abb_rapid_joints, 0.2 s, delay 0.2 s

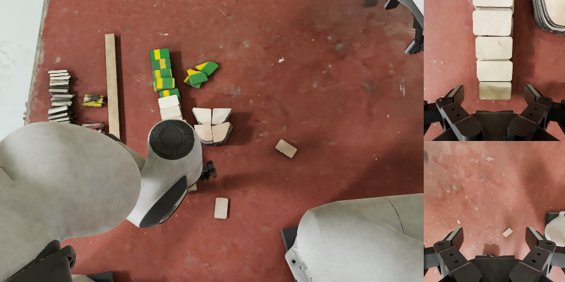R joints -8 -37 -14 -145 -9 107 29, 323 -427 357, -2 0 -100, -100 -1 2, 85. L joints -65 8 10 -163 -7 171 -94, 213 -5 40, 1 0 -100, 1 -100 0, 85. Camera 6 -21 966, 30 -7 -95, -23 -97 0
T_ROB_R: MoveAbsJ [-7.9,-36.7,-13.7,-144.7,-9.1,107.2,28.6], vmax, fine, tool0;
T_ROB_R: g_MoveTo 85.0;
T_ROB_L: MoveAbsJ [-65.3,7.7,10.1,-163.0,-6.9,170.5,-94.1], vmax, fine, tool0;
T_ROB_L: g_MoveTo 84.7;

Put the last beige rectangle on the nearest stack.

T_ROB_L: MoveAbsJ [-67.3,7.3,9.6,-156.0,-4.3,162.8,-88.4], vmax, fine, tool0;
